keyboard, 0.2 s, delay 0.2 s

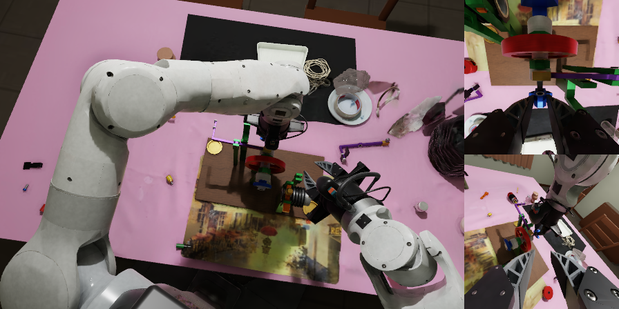R 179 654 185, -30 65 70, 66 -39 64, 27. L 104 796 329, -1 100 1, -98 -1 18, 20. Camera 960, 0 95 33, 100 0 0

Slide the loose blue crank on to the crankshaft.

R> x1 L> r1 s3 x20
